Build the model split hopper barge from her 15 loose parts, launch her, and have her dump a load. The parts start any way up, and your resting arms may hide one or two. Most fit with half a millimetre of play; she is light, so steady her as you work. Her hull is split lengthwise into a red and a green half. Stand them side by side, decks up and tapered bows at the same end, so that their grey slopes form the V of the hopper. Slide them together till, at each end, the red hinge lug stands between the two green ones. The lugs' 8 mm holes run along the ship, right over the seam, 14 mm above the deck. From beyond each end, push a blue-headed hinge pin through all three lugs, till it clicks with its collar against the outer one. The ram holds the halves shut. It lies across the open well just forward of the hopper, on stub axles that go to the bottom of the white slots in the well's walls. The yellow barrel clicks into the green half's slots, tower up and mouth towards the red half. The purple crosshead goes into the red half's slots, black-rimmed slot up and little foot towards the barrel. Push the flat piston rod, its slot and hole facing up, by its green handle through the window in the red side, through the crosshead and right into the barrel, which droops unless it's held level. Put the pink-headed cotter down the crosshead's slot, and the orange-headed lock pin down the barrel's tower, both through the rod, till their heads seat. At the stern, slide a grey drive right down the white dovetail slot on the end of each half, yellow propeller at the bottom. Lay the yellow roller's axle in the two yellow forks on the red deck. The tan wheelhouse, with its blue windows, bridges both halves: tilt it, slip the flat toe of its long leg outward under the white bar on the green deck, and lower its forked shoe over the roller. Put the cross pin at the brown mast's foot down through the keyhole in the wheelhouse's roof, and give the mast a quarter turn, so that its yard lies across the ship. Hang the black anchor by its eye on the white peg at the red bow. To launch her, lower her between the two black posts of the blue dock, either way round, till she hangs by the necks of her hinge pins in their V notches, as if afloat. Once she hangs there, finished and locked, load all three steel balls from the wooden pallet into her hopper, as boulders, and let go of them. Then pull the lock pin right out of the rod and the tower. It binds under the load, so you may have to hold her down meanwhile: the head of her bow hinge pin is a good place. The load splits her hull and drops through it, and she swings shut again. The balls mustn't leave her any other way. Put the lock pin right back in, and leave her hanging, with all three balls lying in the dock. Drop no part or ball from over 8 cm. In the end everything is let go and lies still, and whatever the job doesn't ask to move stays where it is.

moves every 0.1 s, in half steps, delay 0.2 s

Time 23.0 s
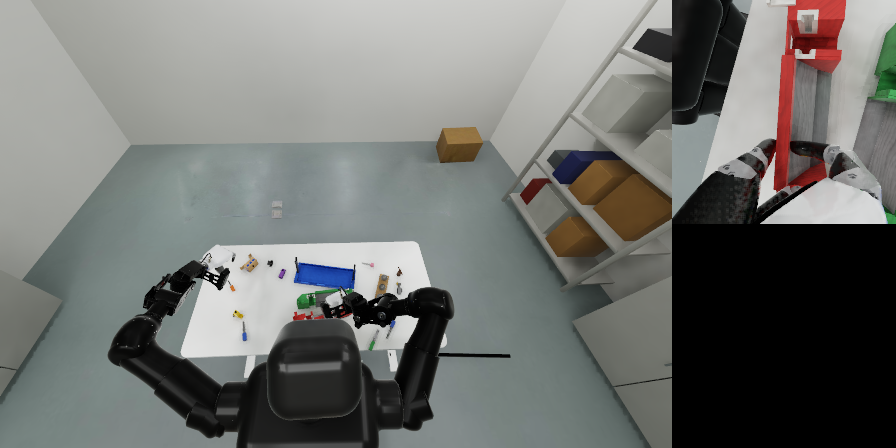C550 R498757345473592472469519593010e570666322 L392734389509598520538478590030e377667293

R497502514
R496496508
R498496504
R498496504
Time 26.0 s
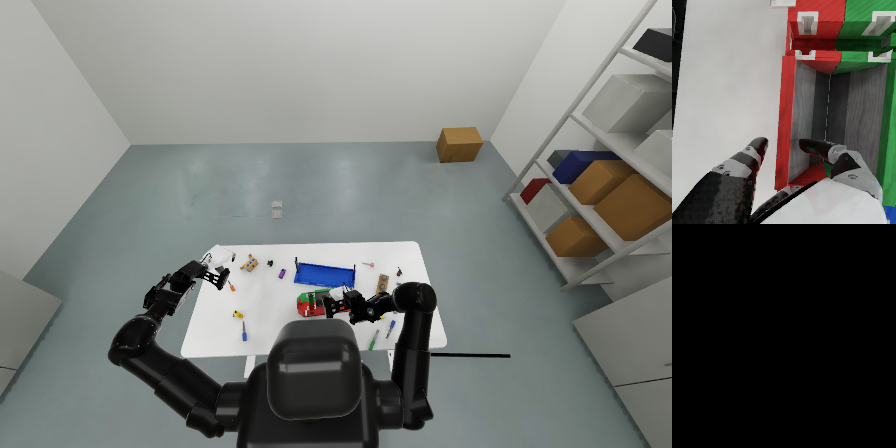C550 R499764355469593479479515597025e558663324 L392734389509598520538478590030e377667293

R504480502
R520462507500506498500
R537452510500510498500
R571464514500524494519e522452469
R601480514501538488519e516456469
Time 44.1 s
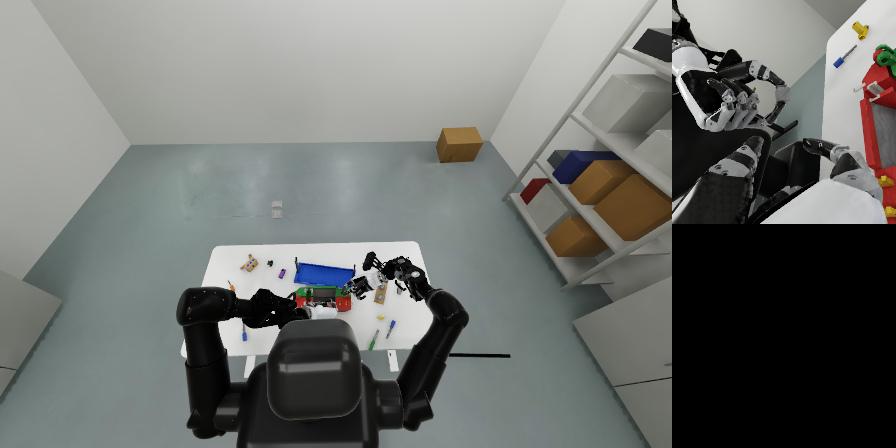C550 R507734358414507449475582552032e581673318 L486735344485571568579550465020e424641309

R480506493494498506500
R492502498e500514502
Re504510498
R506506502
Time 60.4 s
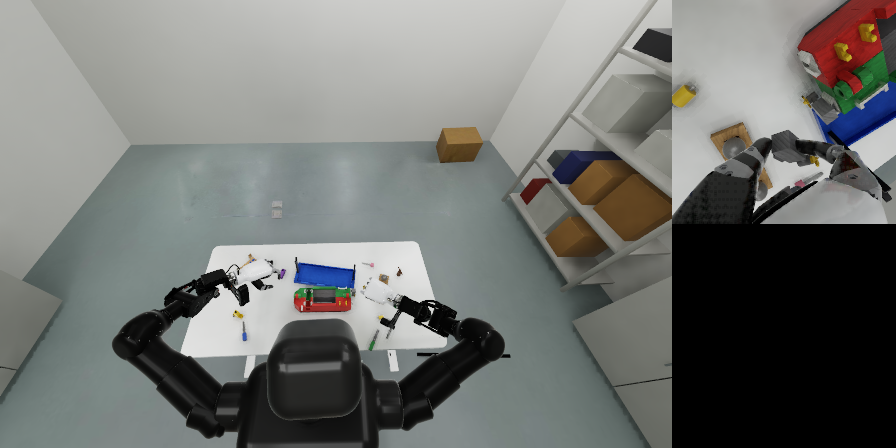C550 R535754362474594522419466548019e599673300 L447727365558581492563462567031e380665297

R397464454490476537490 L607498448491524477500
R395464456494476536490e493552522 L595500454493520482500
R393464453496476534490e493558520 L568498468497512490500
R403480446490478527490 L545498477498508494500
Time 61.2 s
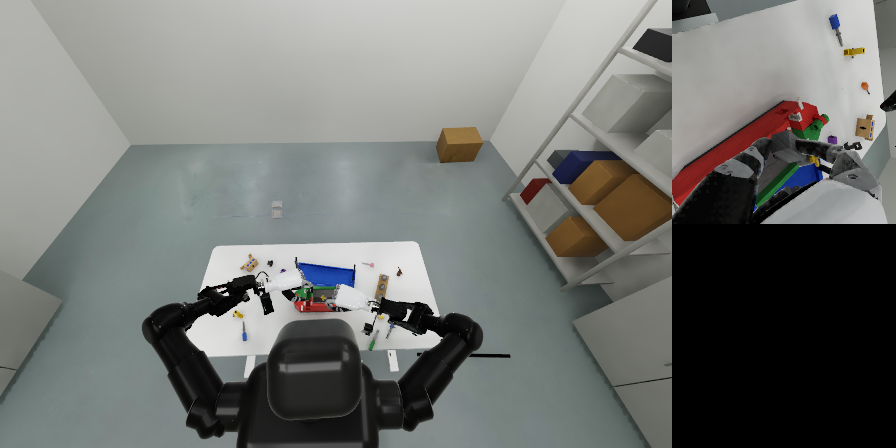C550 R495738345431573499430434529018e595686308 L477725351570566473568450554031e386674307

R486496499
R494496500
hold
hold
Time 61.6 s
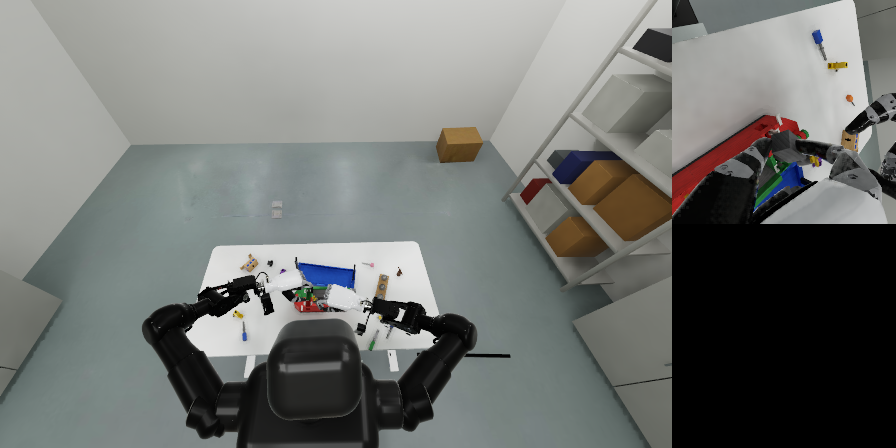C550 R489735343429571496431433528018e593690309 L477725351570566473568450554031e386675307

hold
L506508498
L514518495502498498500
L527528490504498496500
L533534484506500496500
L533534482
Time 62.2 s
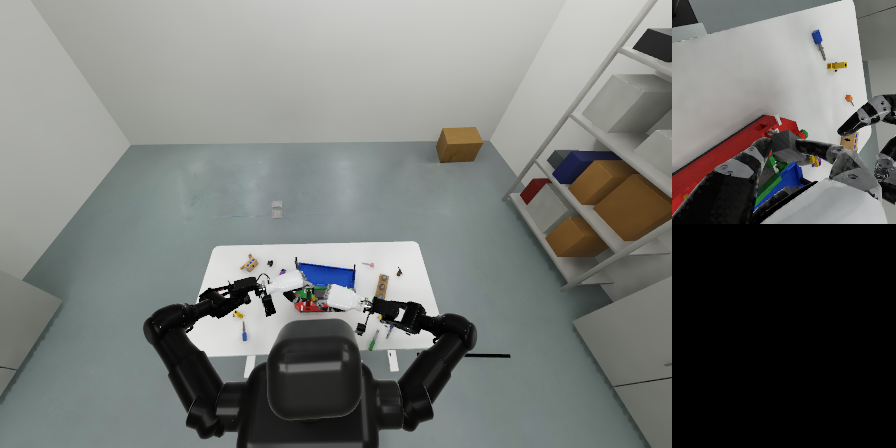C550 R489735343429571496431433528018e593690309 L479727351571566475566449554031e386677308

L533532482e509534511
L527524488e506532506
L519518491
L508510494
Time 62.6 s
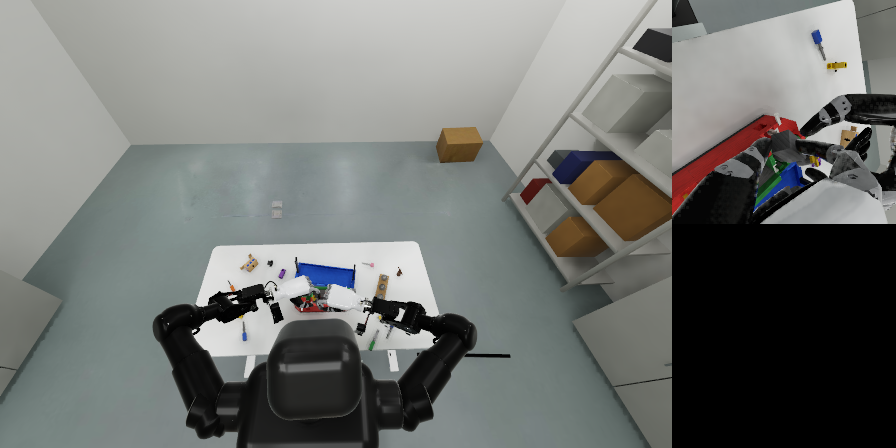C550 R489735344429571496431433528018e593690309 L485733348572566477566447553031e388681310

L504504498
L502502500500500500472
L502500500500500500472
L500500500500500500489
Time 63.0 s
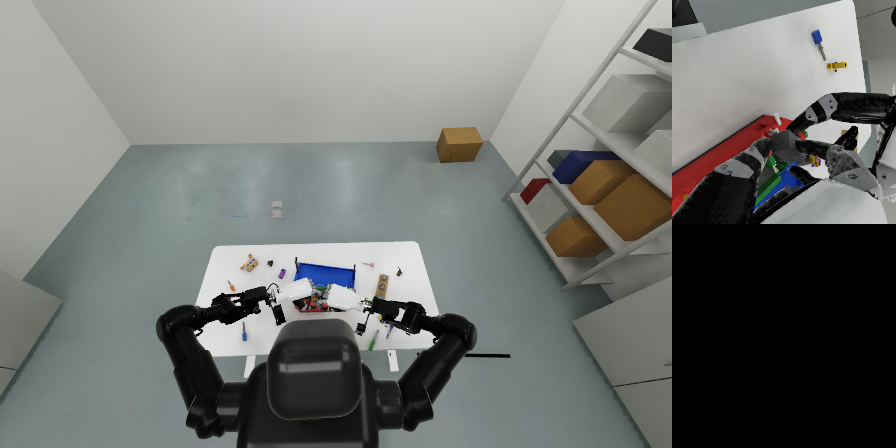C550 R489735343429571496431433528018e593690309 L486735347572566476566447553023e389684310

L500500500500500500489
L500500500500500500489
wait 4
R500500500500500500527
R500500500500500500527
R500500500500500500518
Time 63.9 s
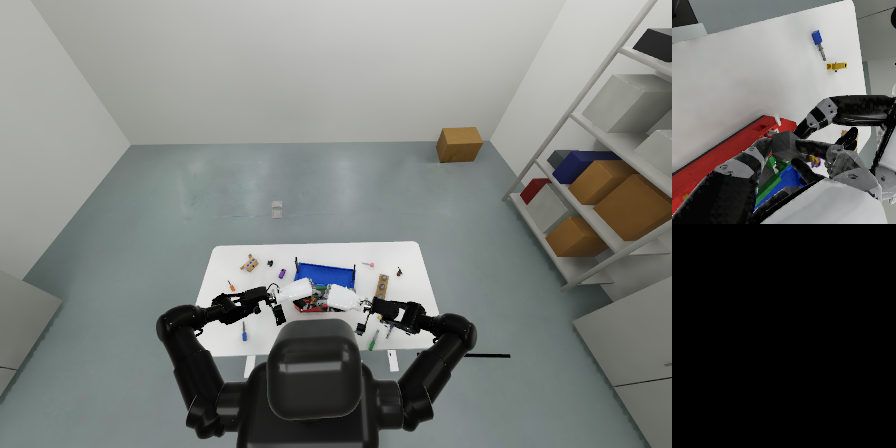C550 R489735343429571496431433528018e593690309 L487735347572566476566447553015e389684311

R500500498500498500505
hold
hold
hold
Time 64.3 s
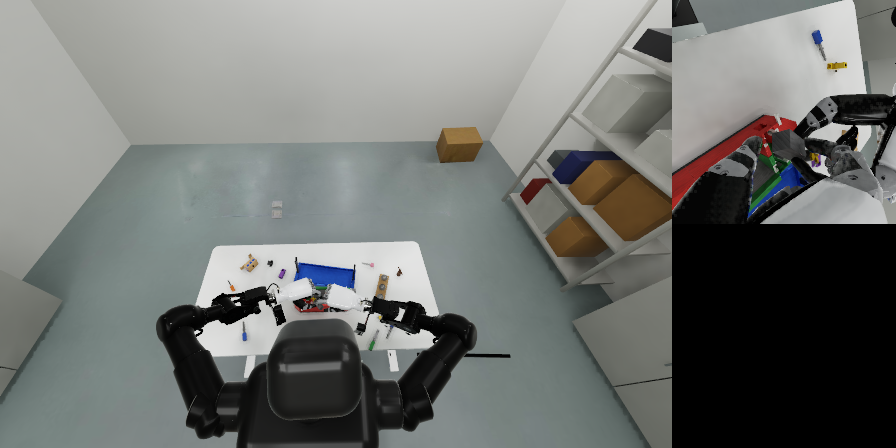C550 R489735344429571496431433528034e593690309 L487735347572566476566447553015e389684311

R506492500
R514484501
R532468502 L502502502496504506490
R544456501e535488456 L502504502493506514490
R534460500519490479500e526478466 L502502506490512527490
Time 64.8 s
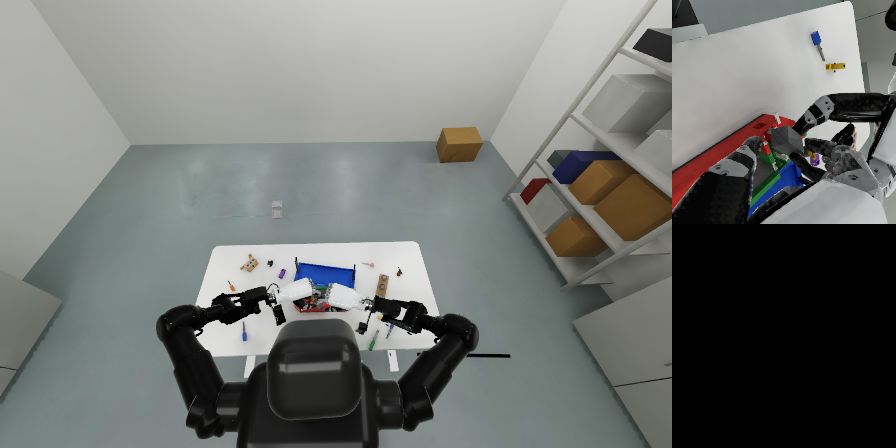C550 R491733343429570495431433527034e595688308 L486735347571566475567448553015e389683311

R523484491532480460500 L502502508486518537490
R501478490545472457500 L506494508488522539490
R491478491547468455500 L506494506488522539490
R485482489545468453500 L508484500493512524490e529482514
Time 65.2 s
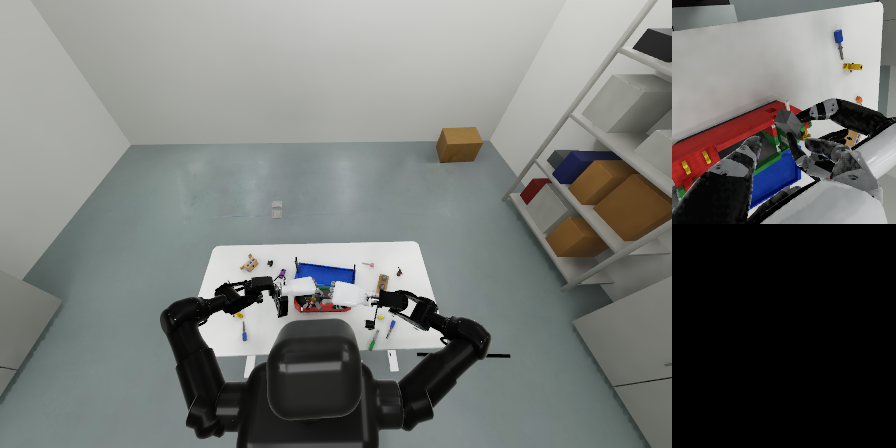C550 R496727343443582501418443510034e598682304 L486737348553576462581469550015e394677314

R481484487547468455500 L508476496500504508490e504494500
R477486485547466455492 L502486496
R477488485545466455492 L498496500
R477488485538470460500
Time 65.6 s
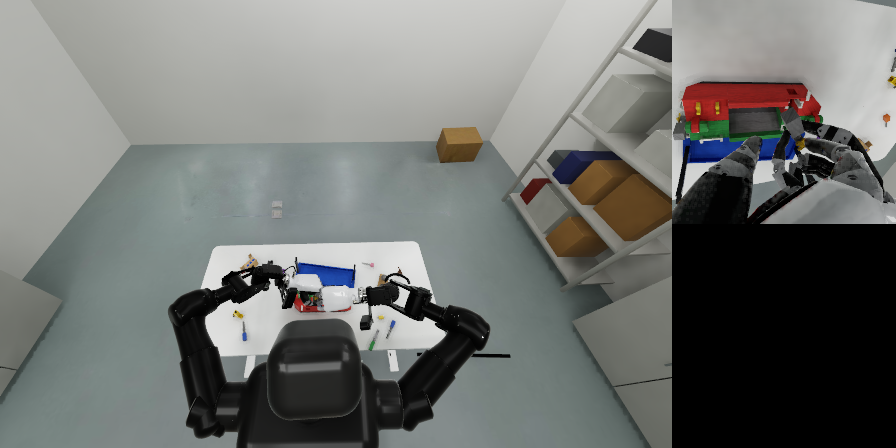C550 R494725341471594521406476477034e592672308 L487735347538580455588484545015e400673317

R477490485532476466500e443432515
R483492487523482477500e452438505
R485488491519486485500
R492494496508494492500
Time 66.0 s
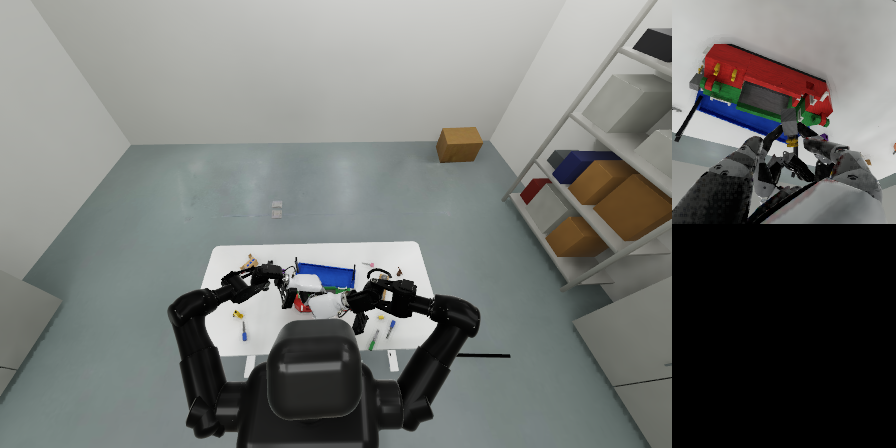C550 R491724339491591540409509458033e583662312 L487734347538581455588484545015e399673317

R498502498 Le496510500
R502502498 Le496510500
R502502498
hold
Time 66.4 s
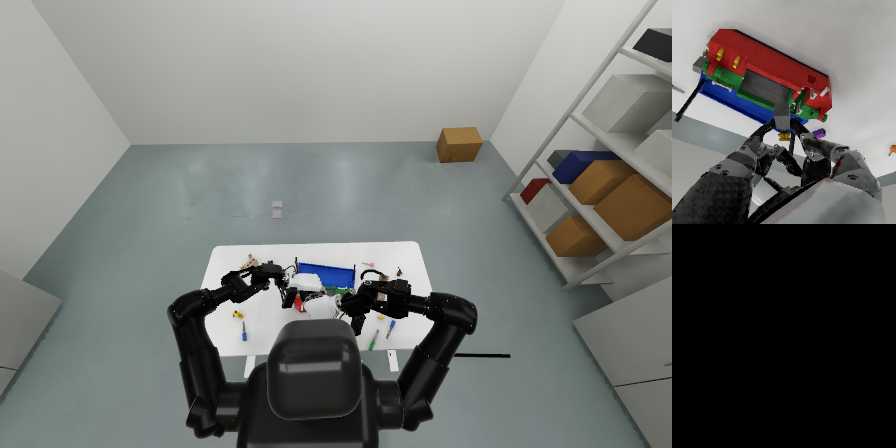C550 R490723338493589545412515456032e580657312 L487734348538581455588483545015e399673317

hold
hold
R500512506
R499522510502500498500
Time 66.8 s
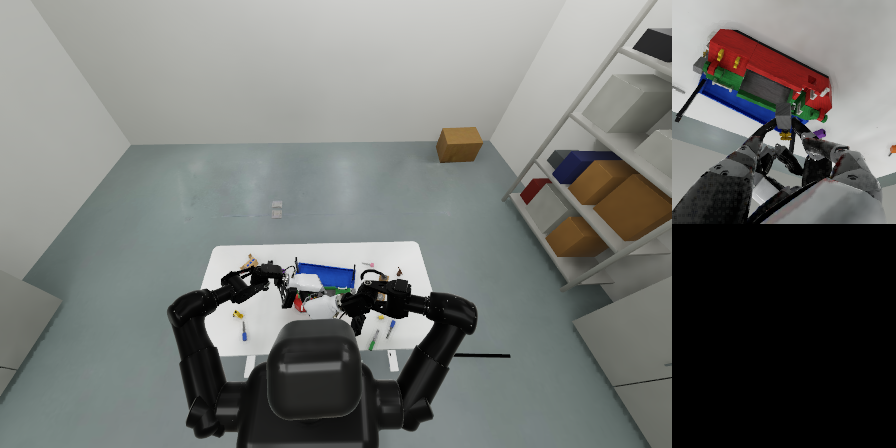C550 R490723338493589545412515455032e579657312 L487734348538581455588484545015e399674317

R499532516
R499540518e481496509
R497542520e477492511
R491530519
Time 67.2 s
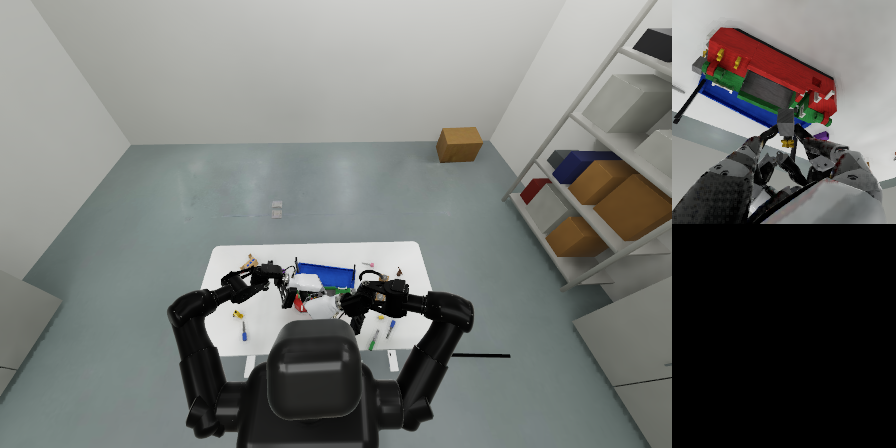C550 R490728340494589545412517456032e578658314 L487734348538581455588484545015e399674316

R493524514
R498520508
R498510504e488492501
R498504500e490488499
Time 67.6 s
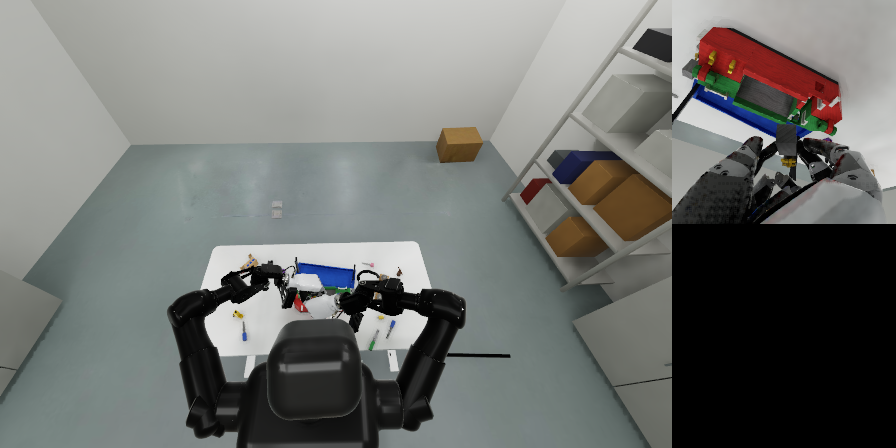C550 R489734344494589546412517456032e575658316 L487734348538581455588484545015e399674316

R494494500502498502471
R498498500500498502471
R500500500500498500490
R498498500500500500490
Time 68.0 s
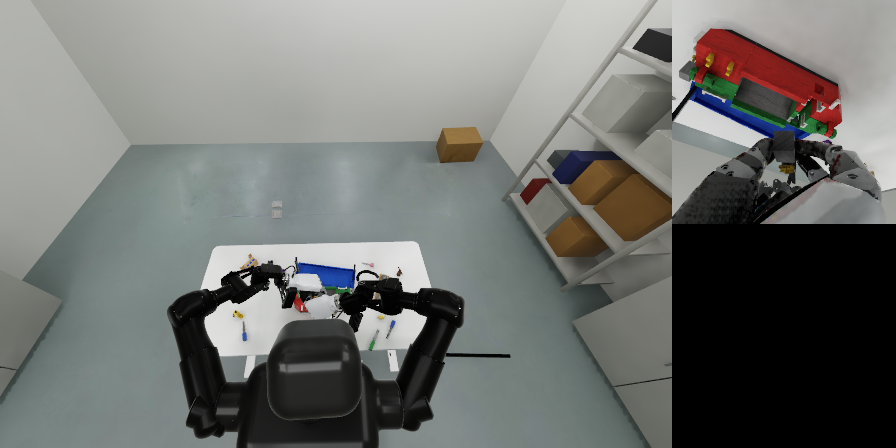C550 R489735344494589545412517455015e574657316 L487734348539581455588483545015e399674316

R498500500500500500490
R500500502
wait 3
L500502500500500500524
L500502500500500500524
L500500500500500500516
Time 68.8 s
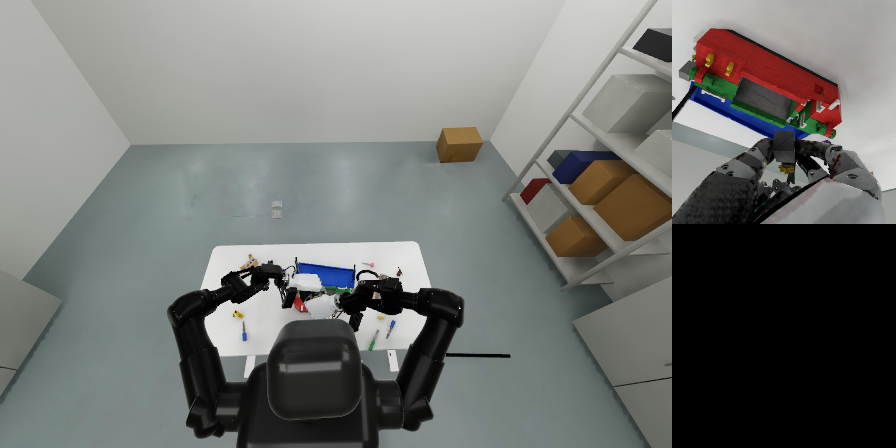C550 R489735344494589545412517455015e574657316 L487734348539581455588483545015e399674316

L502496500500500498505
hold
hold
hold
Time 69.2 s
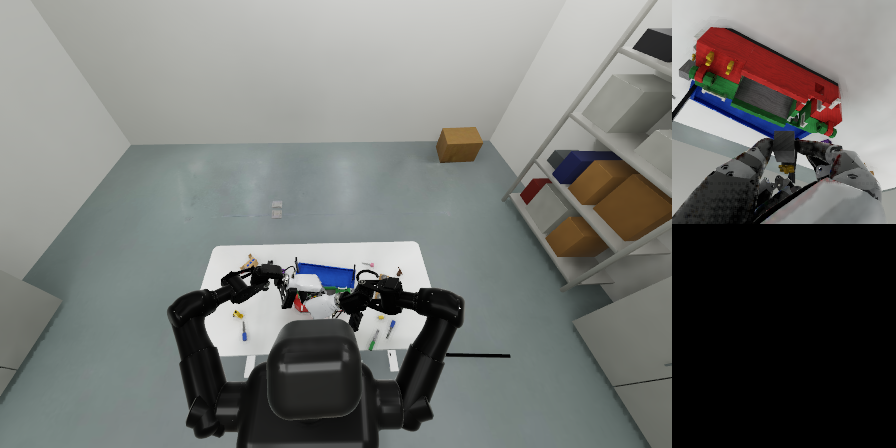C550 R489735344494589545412517455015e574657316 L487734347538581455588484545029e399674316

L496490506
L491480509
L478462525
Re490484495 L470446534
R512494503494506504490e503484488 L437456546506490504500
R519484509492512508490 L409470553511484509500
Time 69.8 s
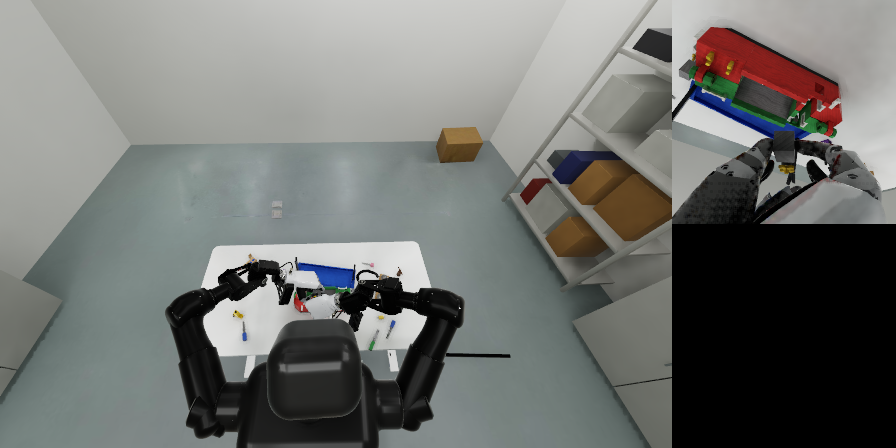C550 R489735344494589545412517455015e574657316 L485731349538580454588484545029e398673316

R541484521481526515490 L389490553513476513500
R555484525471536522490 L385502549515472513500e443498454
R566488530462548528490 L381510545517470515500e443502448
R570494532456554531490 L381512543517468515500
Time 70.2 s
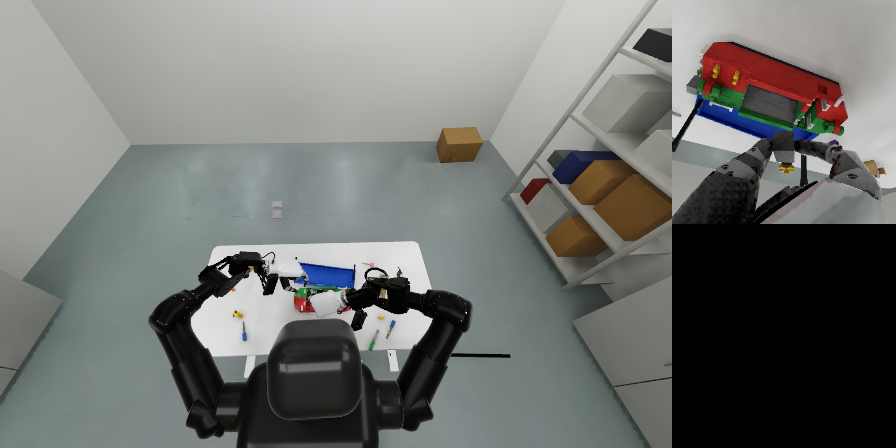C550 R494733346491593536407505464015e579657312 L466725360538586465583486554029e391668310

R568500530454556533490 L383512541517466517500
R564502530456556533490 L383512541519466517500
R563506526456556531490 L383512541519466517500
R563510524454556531490 L383512541519466517500
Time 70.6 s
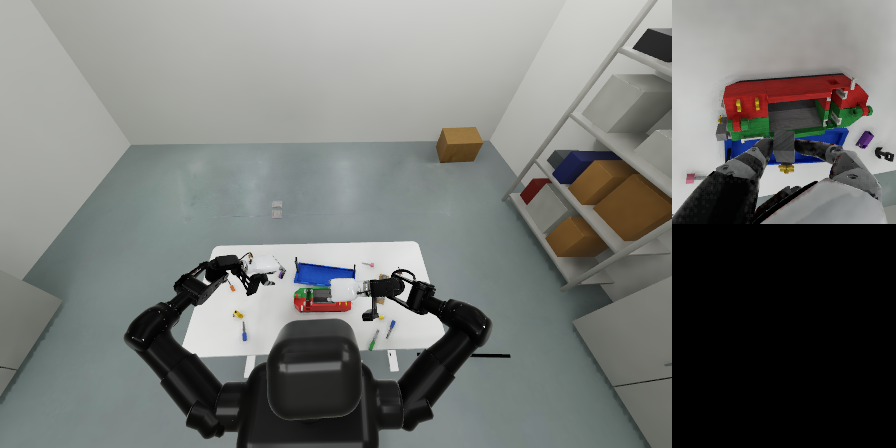C550 R506731351478597512403478502015e590663306 L443728369533593485570487570029e381668300

R559520524454556531490 L383514541517466517500
R557528521454556531490 L385516539517468515500
R553538519452556531490 L385516539515470513500
R549546517452556531490 L383516539513472513500
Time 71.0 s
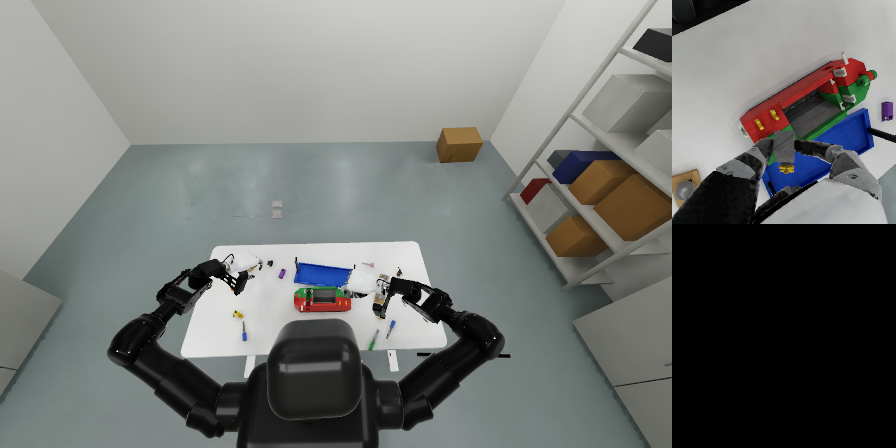C550 R516732355456590493419464547015e597668300 L420730378522597505554484583029e376668293

R541556513454554531490 L398514536511478511500
R538562508454554531490 L414514529508484508500
R532572504452554531490 L441512520504490506500
R528578504452554531490 L463508514502496504500
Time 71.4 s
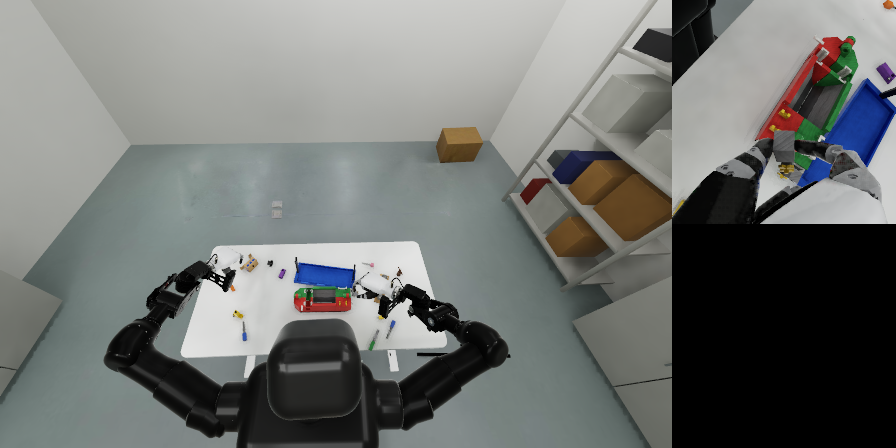C550 R523739359432573488453470583015e601674297 L399733386513598517540479589029e375669290

R518584501456546527490 L486504505
R510586499462538524490 L496504502
R492566498477522513490
R478548493490506501490
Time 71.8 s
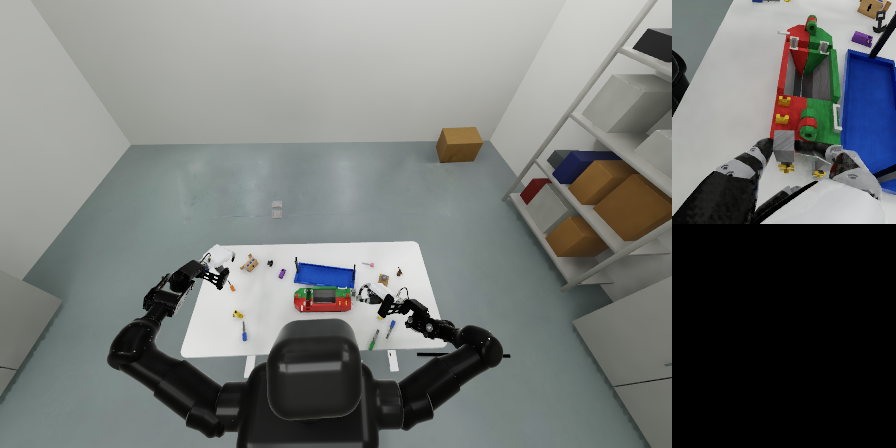C550 R528752361415553496490492599015e602682298 L392734389510598519537478590029e375670291

R482522497
R496510500
R504506500
R504504500
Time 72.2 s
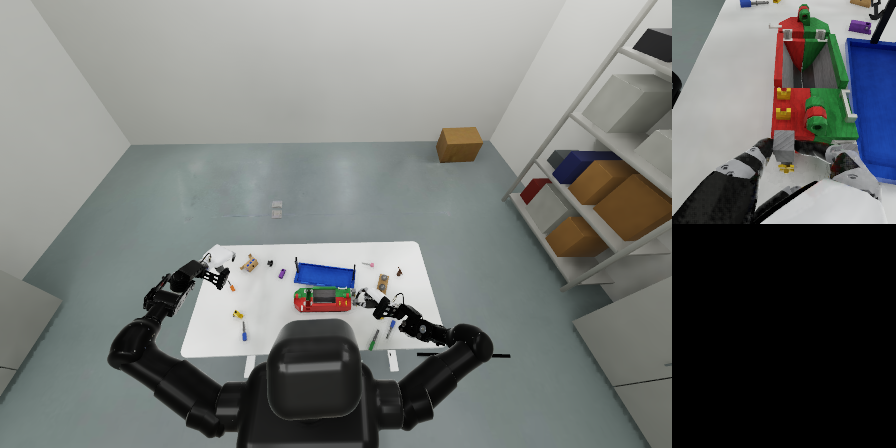C550 R525759360413549497496499600015e600687301 L392734389510598519538479590029e375670291

R504504502
R504504502
R504504500
hold
hold
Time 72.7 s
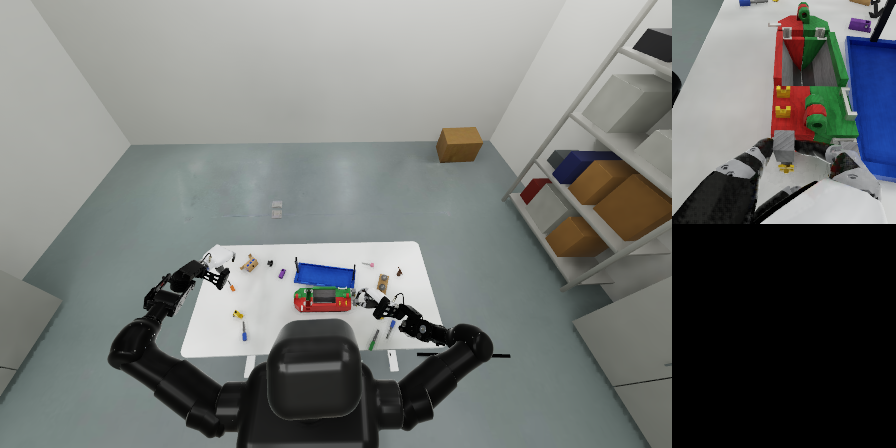C550 R525759360413550497496499600015e600687301 L392734389510598519538479590029e375671292

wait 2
R500500500498500498490
R498500500496500496490
R498498500496498494490
R498500500496498494490
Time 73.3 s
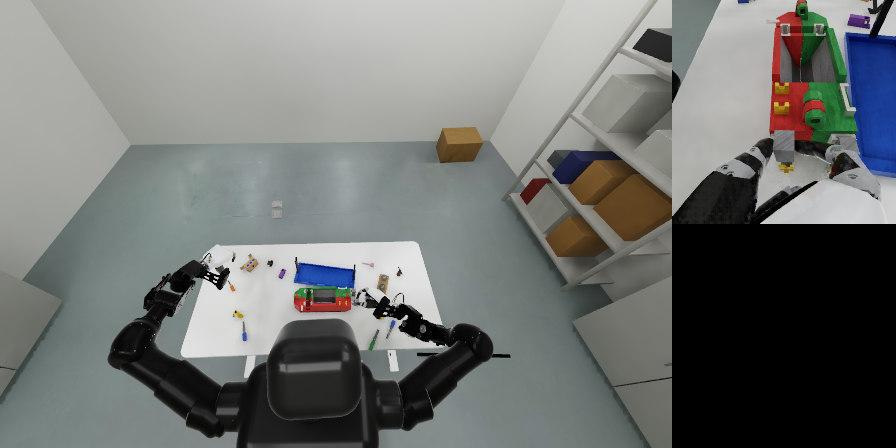C550 R525760361414551497497500600015e600687301 L392734389510598519538479590029e375671292

R500500500494500492490
R498500498494498492490
hold
hold
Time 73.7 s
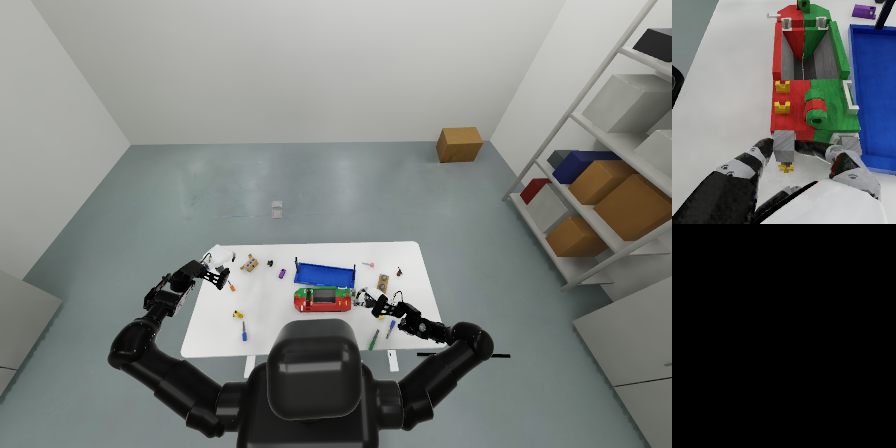C550 R525760361416554495496503600015e600685301 L392734389510598519538479590029e375671292

R496502498
R492502498
R492502500
R492506500
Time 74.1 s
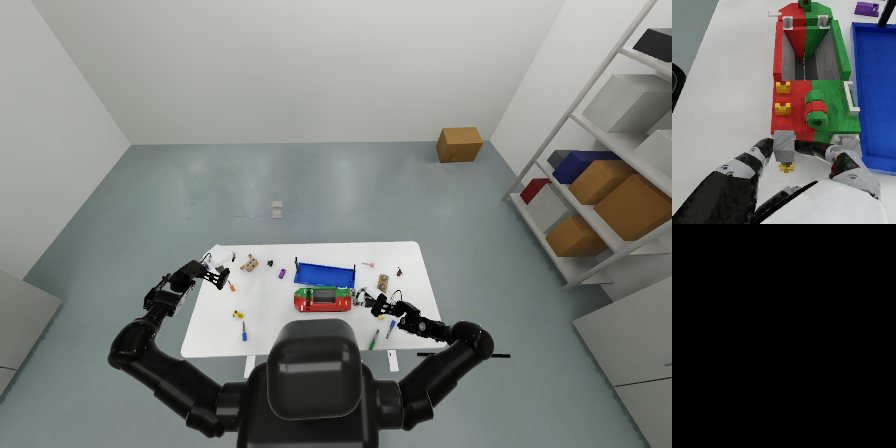C550 R525760361417555494496504600015e599685302 L392734389510598519538479590029e375671292

R494510500
R498514500
R500516498
R500514498
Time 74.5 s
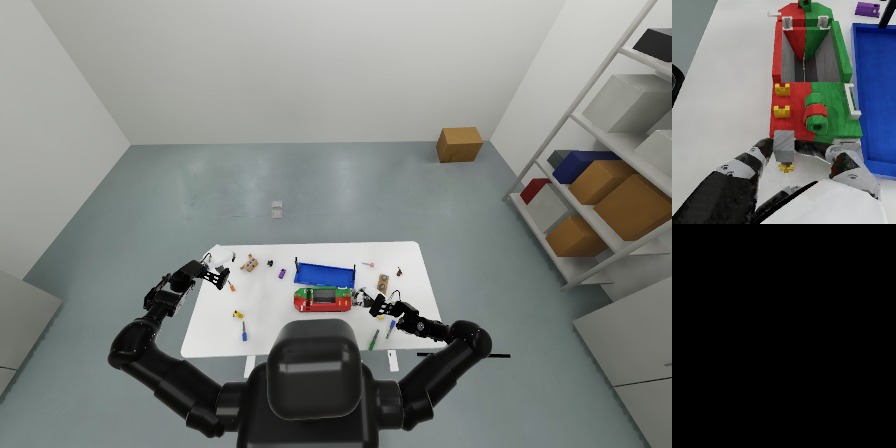C550 R524761361417555494496504600015e599685303 L392734389510598519538479590029e375671292

R500510498
R500510496
R500508496
R500508496
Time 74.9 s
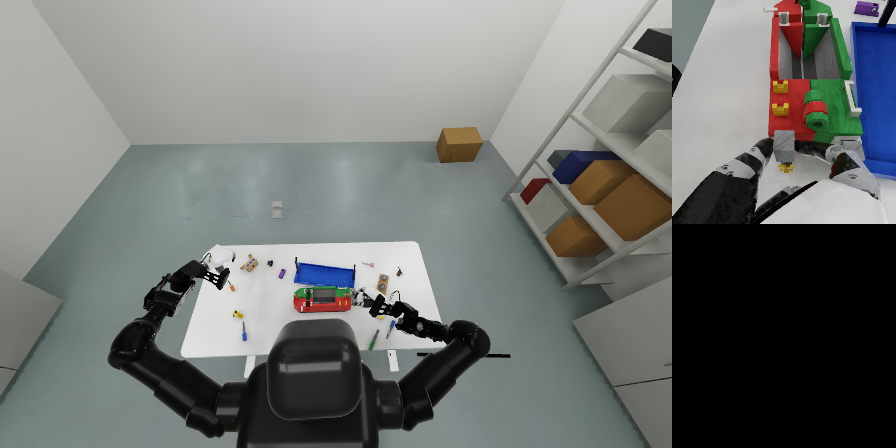C550 R523762361417555495496503600015e598686303 L392734389510598519538479590029e375671292

R500508496
R500508496
R500508496
R500508496
R500508494
R500508494
R500508496
R500508496
R500508494
R500502494
R500496494
R500490496
R502486498
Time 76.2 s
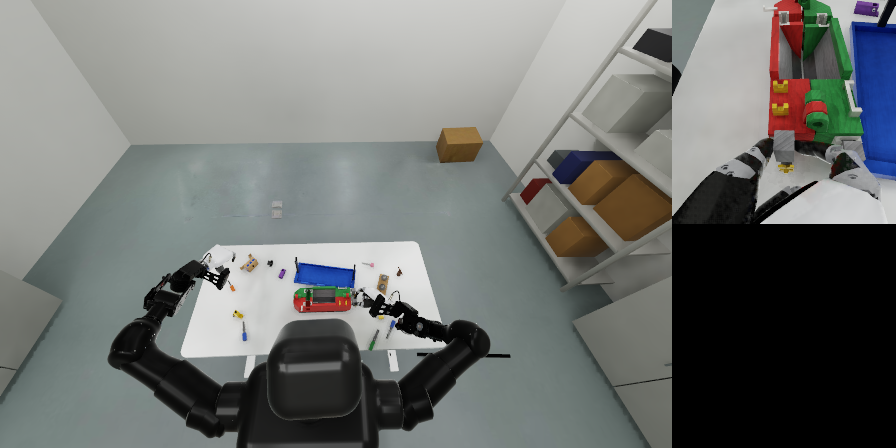C550 R523762361417555495496503600015e598686303 L392734389510598519538479590029e375671292

R508488500
R514496501
R510500503
R506502502
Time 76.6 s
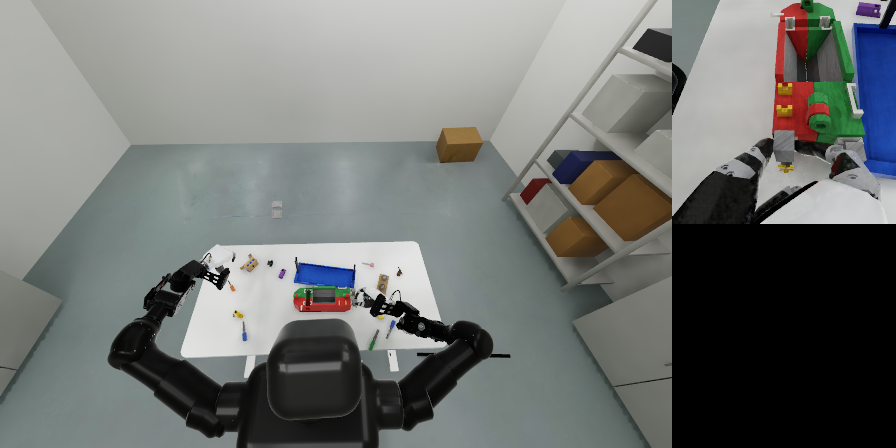C550 R524760360417555494495504600015e599685302 L392734389510598519538479590029e375671292

hold
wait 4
R500502502
R500506502500496502490
R500508504500494502490
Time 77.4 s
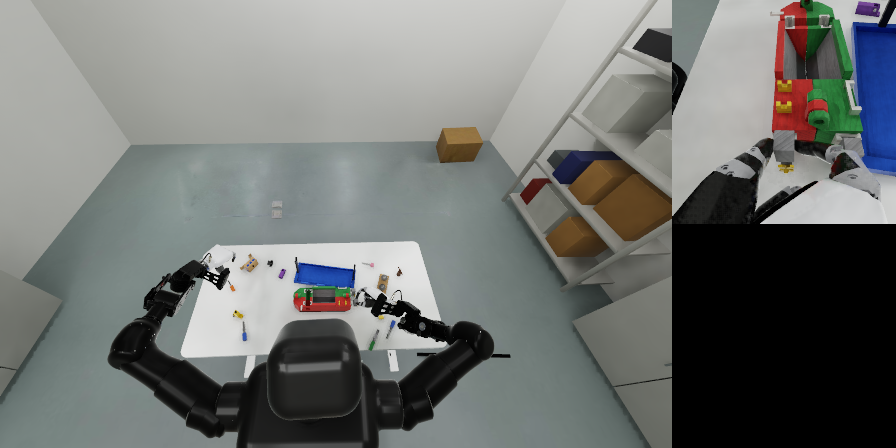C550 R525760361417555494495504600015e599685302 L392734389510598519538479590030e375671292

R500510504498494502490
R498504502
hold
hold
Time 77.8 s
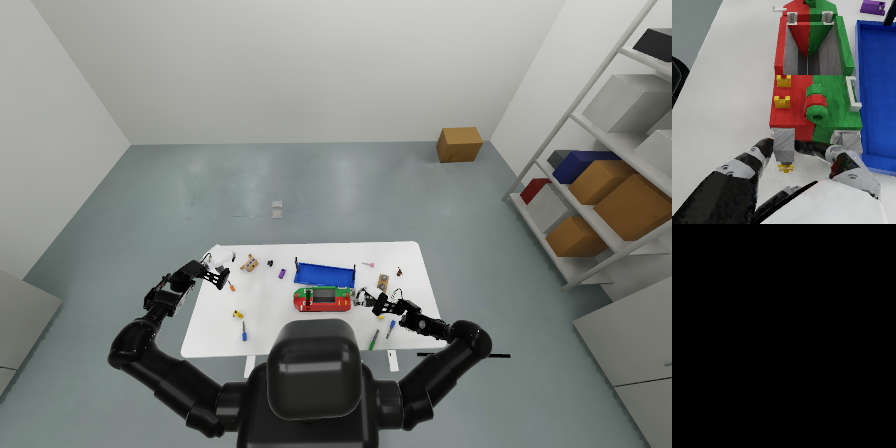C550 R526761361417555491492504600015e599685303 L392734389510598519538479590030e375671292

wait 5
R498500498
R498498496502498502490
R494498498
R492500500
R492502500
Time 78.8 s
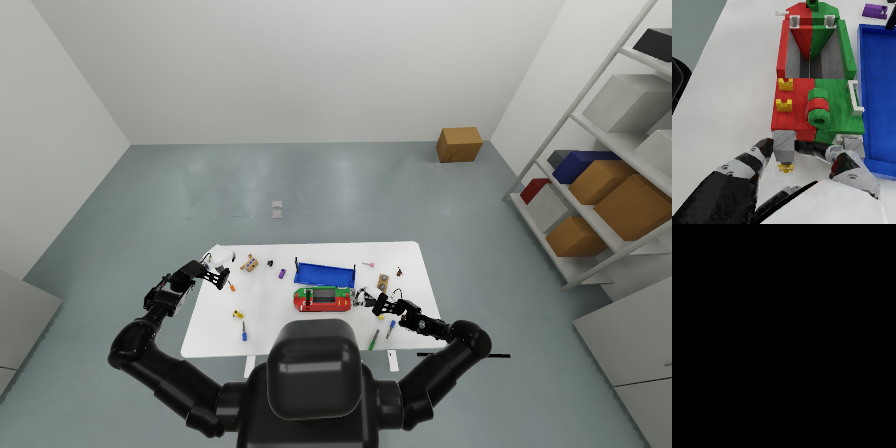C550 R525761361416554490491504599015e599686303 L392734389510598519538479590030e375671292

R492506500
R496510500
R498512500
R500514500
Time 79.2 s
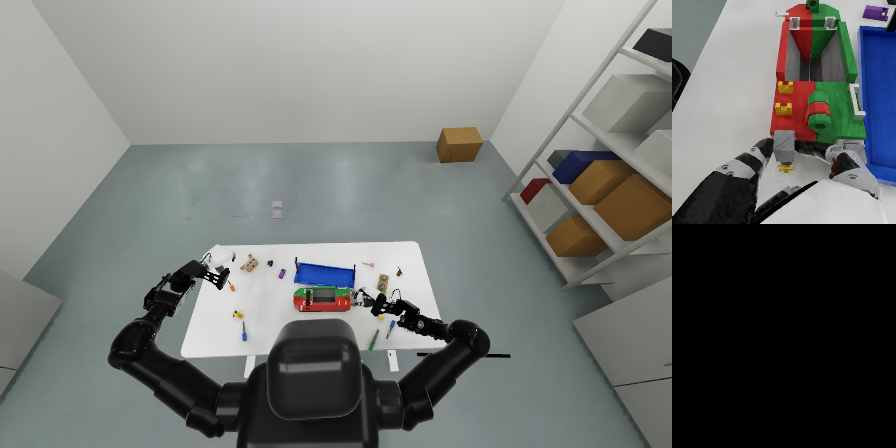C550 R523761361416554490491504599015e598687303 L392734389510598519538479590030e375671292

R500516498
R502512498
R502506498
hold
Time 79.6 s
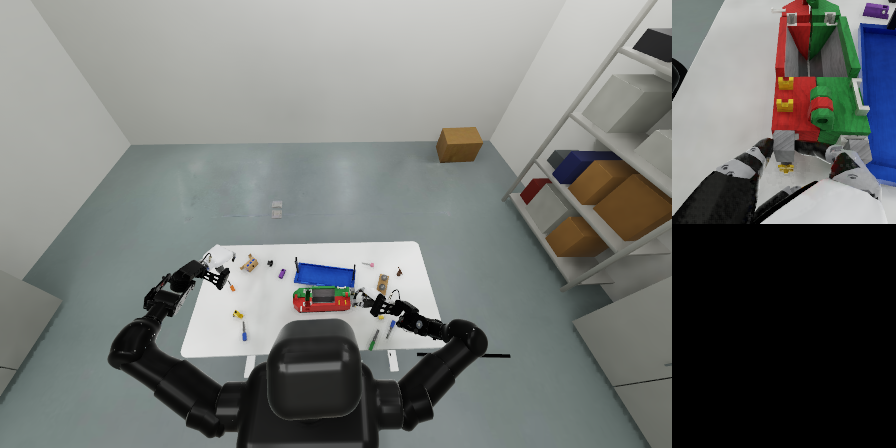C550 R523763361416553490491504600015e598688304 L392734389510598519538479590030e375671292

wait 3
R502510500
R502516500
R500518500
R500518500
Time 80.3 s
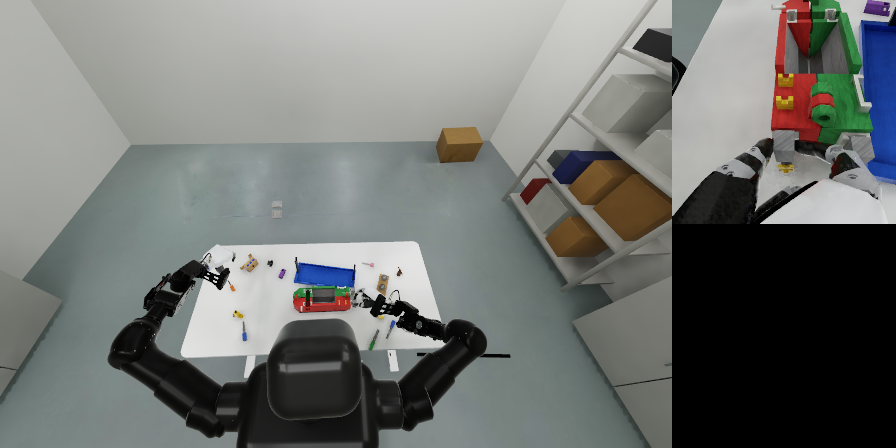C550 R523764361416554490491504600015e598689304 L392734389509598519538479590030e375671292

R500510500
R500506498
R500504498
R500504498
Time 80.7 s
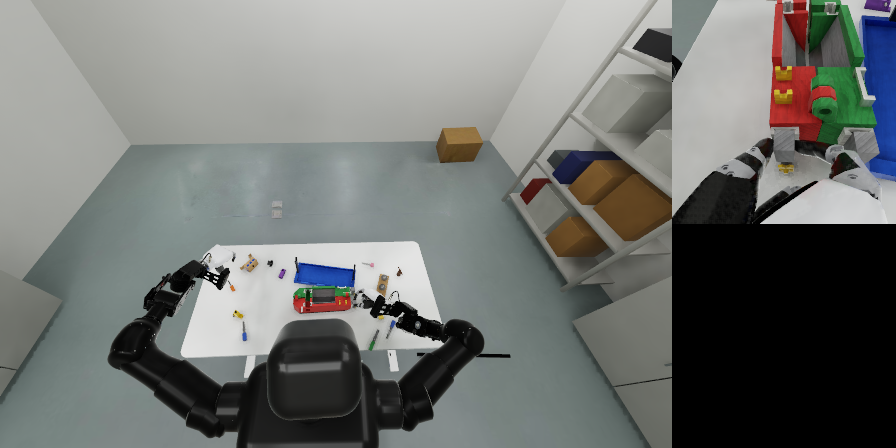C550 R523767362416554491491503600015e597690305 L392734389509598519538479590030e375671292

R500504498
R500504498
R500504498
R500504498
R500504498
R500504498
R500504498
R500504498
R500504498
R500504498498500500527
R500504498498500500527
R500504498498500500517
R500498500500500500505
